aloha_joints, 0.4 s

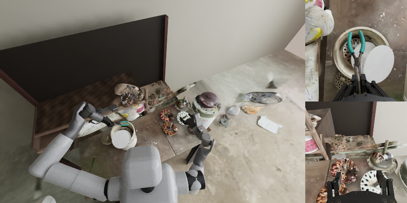R joints -1 8 33 -124 -7 47 55, 471 -321 261, 93 28 -25, 29 -96 1, 72. L joints -143 58 130 -96 -58 56 -68, 420 240 330, 15 -35 -93, -88 -48 4, 10. Camera -96 -37 1216, 62 -3 -79, -8 -100 -3
[-2.502, 1.020, 2.266, -1.674, -1.009, 0.984, -1.192, 0.13, -0.018, 0.142, 0.583, -2.167, -0.116, 0.828, 0.966, 1.00]

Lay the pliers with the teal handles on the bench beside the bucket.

[-2.539, 1.051, 2.255, -1.774, -1.040, 1.021, -1.239, 0.00, -0.018, 0.142, 0.583, -2.167, -0.116, 0.828, 0.966, 1.00]
